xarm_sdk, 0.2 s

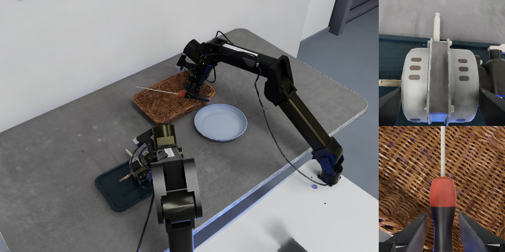R 548 -155 85, 32 20 -92, 56 -83 1, 30. L 369 160 78, 65 2 -76, 4 -100 1, 71. Camera -310 533 996, 56 -45 -70, -63 -78 0
right.set_servo_cartesian([547.6, -154.7, 85.3, 179.2, -22.5, 34.3])
right.set_gripper_position(287)
left.set_servo_cartesian([369.4, 159.7, 78.2, 179.1, -40.8, 3.1])
left.set_gripper_position(683)

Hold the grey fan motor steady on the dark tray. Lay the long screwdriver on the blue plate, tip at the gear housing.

right.set_servo_cartesian([536.9, -155.9, 88.0, 180.0, -21.2, 34.0])
right.set_gripper_position(141)
left.set_gripper_position(532)
